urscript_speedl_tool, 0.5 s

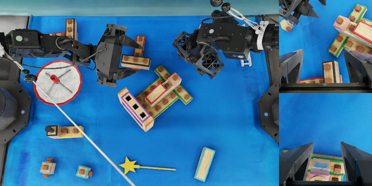R 154 710 316, 5 99 12, 72 5 -69, 35. L -16 604 284, 83 55 8, -21 44 -87, 54. Camera 791, -2 95 30, 100 2 0

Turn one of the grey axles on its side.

speedl(in_tool([0.104, 0.015, 0.038, 0.18, 0.52, -0.27]), a=5) # right
rq_move(133) # right
speedl(in_tool([0.075, 0.088, -0.039, 0.17, -0.06, 0.44]), a=5) # left
rq_move(55) # left
